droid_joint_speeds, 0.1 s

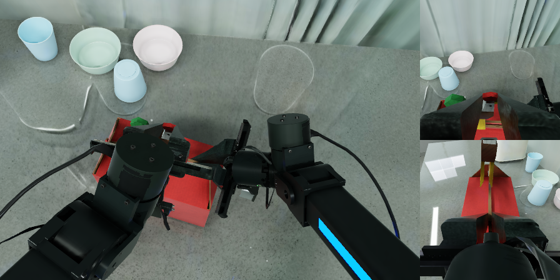R joints 13 107 67 -8 -48 139, 409 -29 202, 26 82 -51, 95 -31 -1, 5. L joints -35 91 71 -12 -15 167, 420 18 316, 80 -25 -54, -27 -96 5, 19. Camera 168 6 853, 40 -9 -91, -2 -100 8

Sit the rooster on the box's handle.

[0.00, 0.00, 0.00, 0.00, 0.00, 0.00, 1.00, -0.01, -0.01, -0.05, 0.10, 0.01, 0.04, 0.91]
